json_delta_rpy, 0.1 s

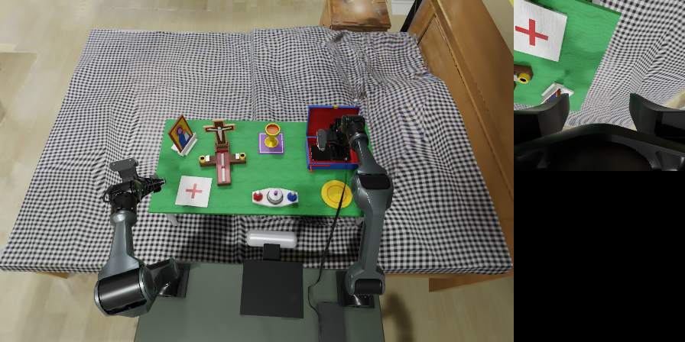R 533 -269 344, 26 2 -97, -96 -6 -26, 79. L 263 397 460, 50 18 -85, -34 94 0, 71. Camera -138 21 1347, 47 1 -88, 5 -100 2

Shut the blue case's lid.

{"right": {"position": {"x": 1.3, "y": -0.4, "z": 14.1}, "rotation": {"roll": 0.9, "pitch": -1.6, "yaw": -1.4}, "grip": 0.45}, "left": {"grip": 0.83}}
